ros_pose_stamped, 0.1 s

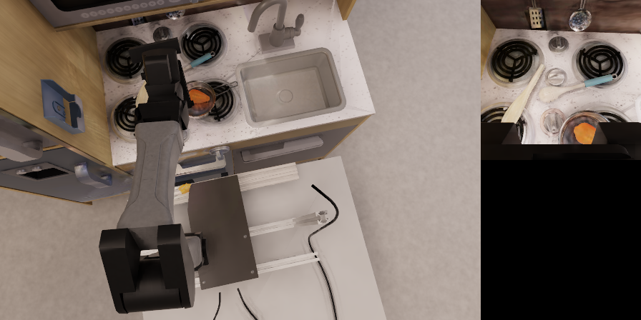R 357 -30 169, 67 4 -74, 4 -100 -1, 25. Camera 24 -116 901, 21 -4 -98, -20 -98 0
pose: {position: {x: 0.3566, y: -0.0299, z: 0.1689}, orientation: {x: -0.934, y: -0.019, z: -0.357, w: 0.014}}
gripper: {position: 0.0248}

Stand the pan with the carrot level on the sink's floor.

pose: {position: {x: 0.3514, y: -0.0299, z: 0.1724}, orientation: {x: -0.931, y: 0.001, z: -0.366, w: 0.001}}
gripper: {position: 0.0239}
